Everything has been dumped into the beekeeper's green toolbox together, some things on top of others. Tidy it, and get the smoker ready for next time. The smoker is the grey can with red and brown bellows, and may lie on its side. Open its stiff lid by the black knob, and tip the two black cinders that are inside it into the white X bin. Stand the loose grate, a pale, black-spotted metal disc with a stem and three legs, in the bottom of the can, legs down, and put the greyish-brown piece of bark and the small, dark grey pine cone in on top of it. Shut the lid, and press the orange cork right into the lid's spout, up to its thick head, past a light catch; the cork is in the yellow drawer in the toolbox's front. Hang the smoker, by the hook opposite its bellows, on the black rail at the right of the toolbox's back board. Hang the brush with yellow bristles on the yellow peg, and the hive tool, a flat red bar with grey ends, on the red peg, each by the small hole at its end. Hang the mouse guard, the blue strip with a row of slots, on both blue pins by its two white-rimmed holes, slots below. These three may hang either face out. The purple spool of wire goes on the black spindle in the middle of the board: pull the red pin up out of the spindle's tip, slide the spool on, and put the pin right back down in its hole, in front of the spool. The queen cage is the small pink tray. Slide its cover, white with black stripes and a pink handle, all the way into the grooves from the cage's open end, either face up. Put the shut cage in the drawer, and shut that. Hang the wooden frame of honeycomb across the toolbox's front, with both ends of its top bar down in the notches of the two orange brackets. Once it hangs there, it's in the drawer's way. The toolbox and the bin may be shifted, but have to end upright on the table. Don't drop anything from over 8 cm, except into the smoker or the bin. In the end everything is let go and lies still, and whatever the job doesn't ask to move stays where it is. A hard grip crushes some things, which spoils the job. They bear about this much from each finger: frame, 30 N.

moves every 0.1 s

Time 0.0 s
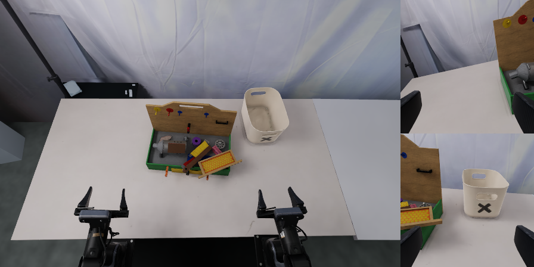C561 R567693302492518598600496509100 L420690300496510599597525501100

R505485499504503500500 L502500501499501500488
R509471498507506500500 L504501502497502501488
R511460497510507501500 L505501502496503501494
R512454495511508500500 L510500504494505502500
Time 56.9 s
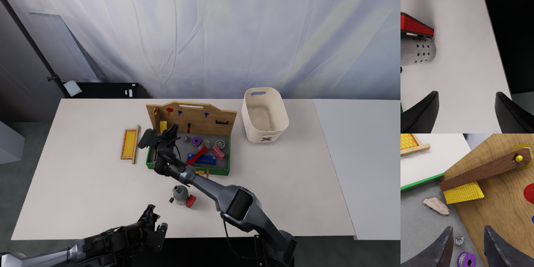C561 R466696357489566574546437563032 L459717274527593527472534410061

R512504491491483486500
R512505491491483486500
R513505491491483486500
R513505490491482487500
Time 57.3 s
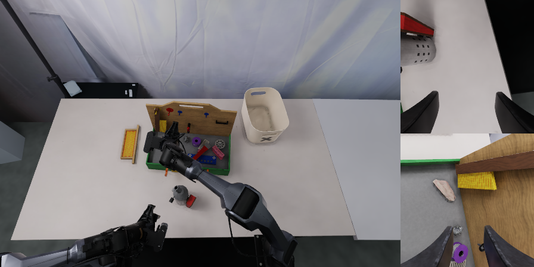C561 R469697355487574565522438575032 L459717274527593527472534410061

R516507490491482487500
R517507490491482487500
R518508490490482487500
R519508489490482487500
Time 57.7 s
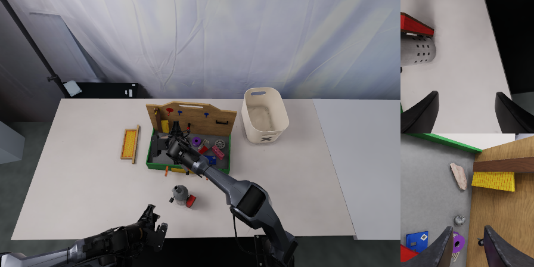C561 R474700354486582556496443582032 L459717274527593527472534410061

R520509488490482488500
R520510487490481489500
R521510487490481490500
R521510487490480490500
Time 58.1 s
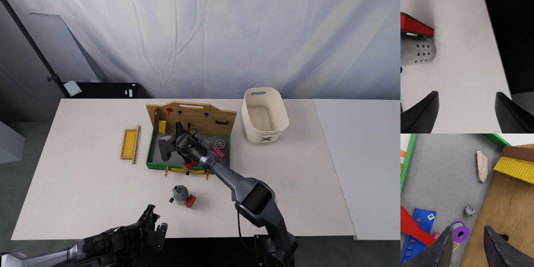C561 R481703352486589544471453584032 L459717274527593527472534410061

R522511487490480490500
R522511487490480491500
R523512486489479492500
R524512485489479493500
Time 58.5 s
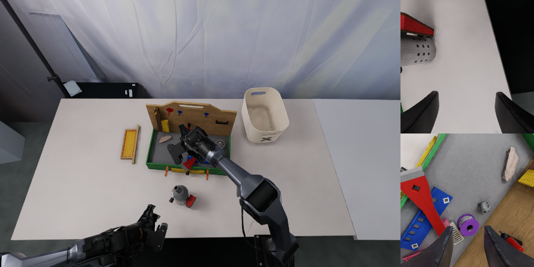C561 R489706350487594532447466578032 L459717274527593527472534410061

R524512484489480494500
R521511484489482495500
R516508486491486497500
R511508488493490498500
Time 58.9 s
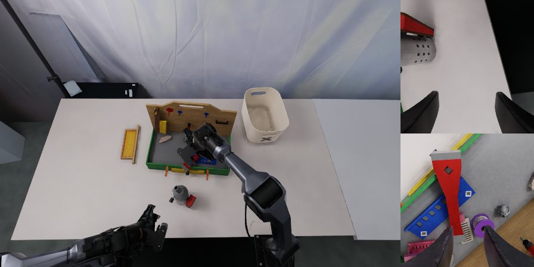C561 R495709348487597522432475569032 L459717274527593527472534410061

R508509489494492499500
R506510490495494499500
R505509491495495499500
R503507492496497500500
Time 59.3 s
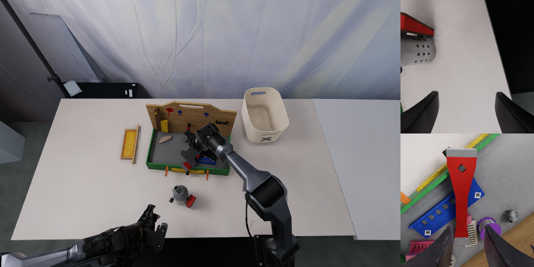C561 R497712347487598518426479564032 L459717274527593527472534410061

R502508493496498500500
R501511493496499500500
R500512495497500500500
R499511495
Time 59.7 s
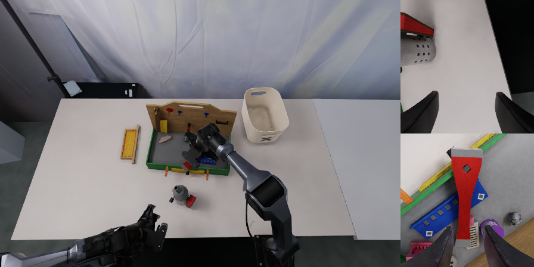C561 R498713347487598516425480563032 L459717274527593527472534410061

R499508495
R499506495
R499505495
R499505495
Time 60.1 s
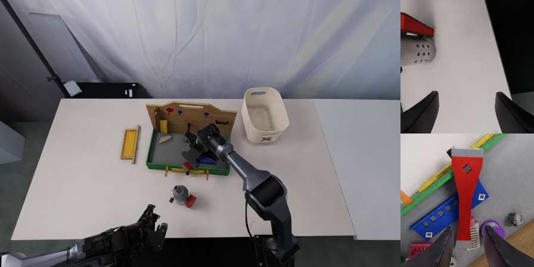C561 R498714347487598516425480563032 L459717274527593527472534410061

R499505495
R499504496
R499503497
R499502498
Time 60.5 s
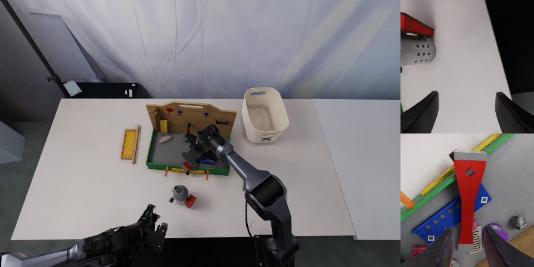C561 R498715346487598515425481563032 L459717274527593527472534410061

hold
hold
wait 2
R498509501499501501500
R497517503498502501500
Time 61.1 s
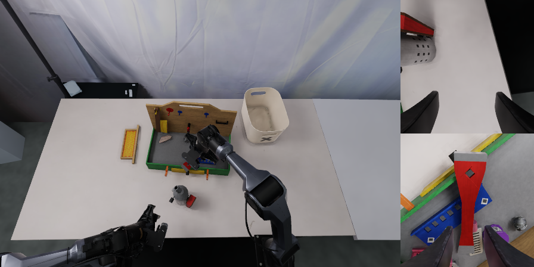C561 R498716346486598514426481564032 L459717274527593527472534410061

R497522504498503501500
R498520504498503501500
R499516504
R500509503
